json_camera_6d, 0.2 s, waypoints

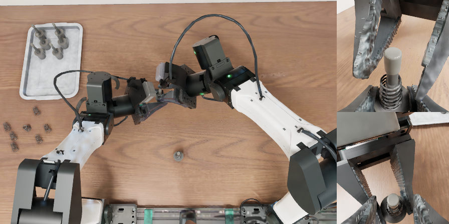R -15 -53 769, -79 15 59, 6 -94 33, 36. L -22 -39 801, 89 -20 40, 35 88 -32, 26. Camera 888, -2 -32 -95
{"right": {"position": [-0.015, -0.053, 0.769], "rotation": [-0.604, -0.303, -0.737, 0.064, -0.940, 0.334], "gripper": 0.036}, "left": {"position": [-0.022, -0.039, 0.801], "rotation": [0.284, -0.427, -0.858, 0.346, 0.881, -0.324], "gripper": 0.026}}

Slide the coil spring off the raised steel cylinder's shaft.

{"right": {"position": [-0.016, -0.052, 0.769], "rotation": [-0.594, -0.309, -0.743, 0.063, -0.938, 0.341], "gripper": 0.005}, "left": {"position": [-0.022, -0.039, 0.800], "rotation": [0.282, -0.427, -0.859, 0.342, 0.881, -0.325], "gripper": 0.000}}
